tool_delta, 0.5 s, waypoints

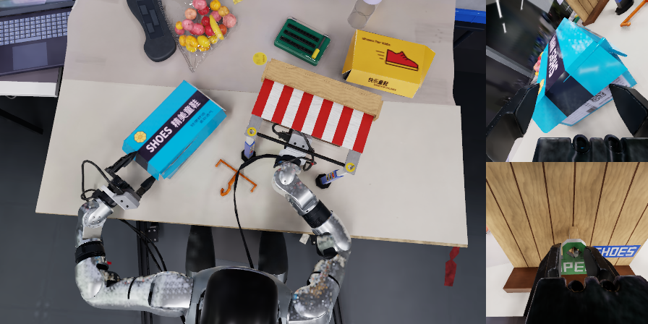R 167 805 269, 35 13 93, 94 -1 -35, 26. L -255 839 155, 65 18 74, 40 74 -53, 83. Camera 919, 1 98 19, 100 -1 0

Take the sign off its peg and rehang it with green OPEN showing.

R497502500500500500492 L500500500500500500501
